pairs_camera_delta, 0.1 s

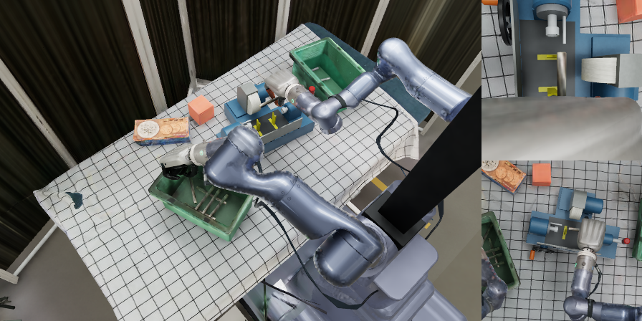R 114 -201 1172, -23 48 85, -48 -82 33, 8, tips -10 98 110, -28 109 139, -27 72 89, -41 85 76, -54 84 63. L -158 48 1049, 17 61 77, -83 -34 45, 0, tips -2 103 100, 17 113 132, 22 85 85, 38 88 75, 62 88 84. Camera 1081, 0 -53 -85

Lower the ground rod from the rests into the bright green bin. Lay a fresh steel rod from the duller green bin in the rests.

R: position x=+6 y=-4 z=-7 rotation rx=-1.1 ry=+0.6 rz=-0.9 grip=-8 thumb thumb_x=+0 thumb_y=+0 thumb_z=+0 index index_x=+0 index_y=+0 index_z=+0 | L: position x=+9 y=+4 z=+6 rotation rx=-0.4 ry=+0.5 rz=+0.4 grip=+9 thumb thumb_x=+1 thumb_y=-1 thumb_z=+3 index index_x=+0 index_y=+0 index_z=+0
